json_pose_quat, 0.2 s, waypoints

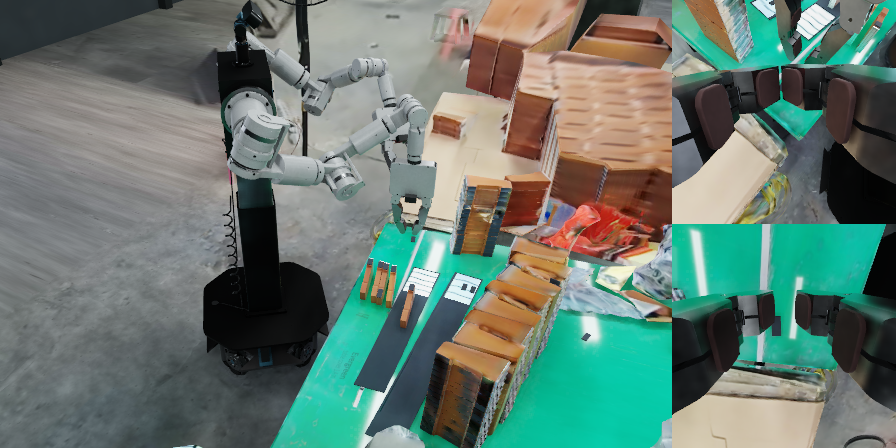R 536 -246 71, 0 -1 -100, -91 41 0, 31. L 562 -105 196, 10 -66 -75, -97 -22 6, 13. Base. Camera -34 -1945 1313, 14 81 -56, 98 -17 0
{"right": {"position": [0.536, -0.246, 0.071], "rotation": [0.005, 0.542, -0.840, 0.003], "gripper": 0.031}, "left": {"position": [0.562, -0.105, 0.196], "rotation": [0.243, 0.736, -0.576, 0.259], "gripper": 0.013}, "base": [0.000, 0.000, 0.000]}

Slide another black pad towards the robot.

{"right": {"position": [0.544, -0.237, 0.067], "gripper": 0.030}, "left": {"gripper": 0.012}}
